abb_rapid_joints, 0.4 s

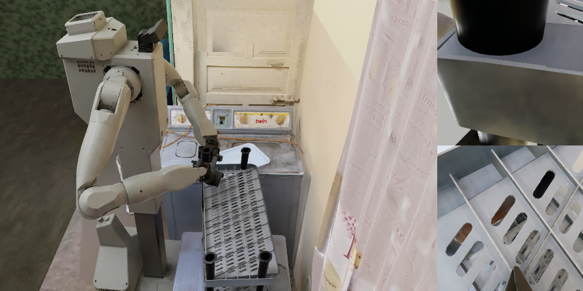R joints 10 -55 17 123 -18 -37 38, 408 -172 529, 29 62 -73, 91 -41 2, 0. L joints 23 43 -70 -104 -131 28 -34, 349 -91 583, 1 -96 27, 100 -1 -6, 40. Camera 567 -1598 1704, -9 82 -56, 99 11 0
T_ROB_R: MoveAbsJ [10.2,-55.4,17.5,123.0,-18.0,-37.1,37.7], vmax, fine, tool0;
T_ROB_R: g_MoveTo 0.0;
T_ROB_L: MoveAbsJ [22.8,42.7,-70.2,-103.8,-131.3,28.4,-34.3], vmax, fine, tool0;
T_ROB_L: g_MoveTo 39.9;

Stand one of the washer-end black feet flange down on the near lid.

T_ROB_R: MoveAbsJ [9.9,-56.0,18.5,122.8,-18.2,-38.6,36.7], vmax, fine, tool0;
T_ROB_L: MoveAbsJ [26.4,43.3,-74.5,-104.2,-130.1,29.5,-32.1], vmax, fine, tool0;
T_ROB_L: g_MoveTo 17.9;
